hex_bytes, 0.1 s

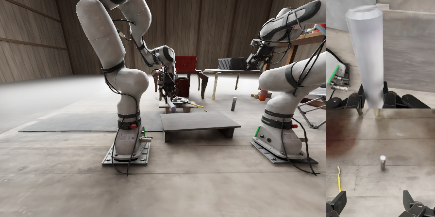R 666 30 963, 0 86 51, 100 0 0, 89. L 35 227 766, -1 88 -47, 97 12 19, 29. Camera 436, 0 33 94, 100 0 0

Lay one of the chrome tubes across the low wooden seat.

80080080080080080001079883C83C7D57ED87DFFD
